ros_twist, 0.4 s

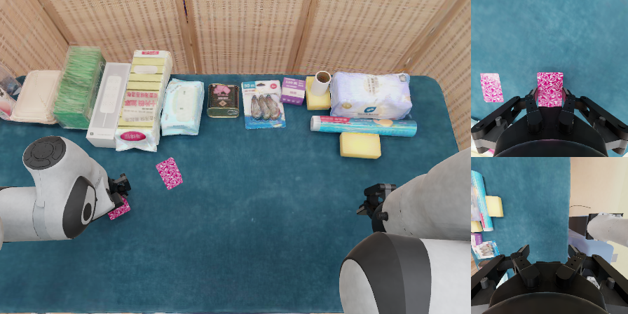R 327 -247 316, -2 2 -100, -100 1 3, 85. L 439 308 47, -1 2 -100, -55 83 2, 53. Camera 252 -32 860, 37 2 -93, 4 -100 -1

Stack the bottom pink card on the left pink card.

right_twist: {linear: {x: 0.000, y: 0.000, z: 0.000}, angular: {x: 0.00, y: 0.00, z: 0.00}}
right_gripper: {position: 0.085}
left_twist: {linear: {x: 0.003, y: 0.012, z: -0.015}, angular: {x: 0.00, y: 0.00, z: 0.00}}
left_gripper: {position: 0.012}
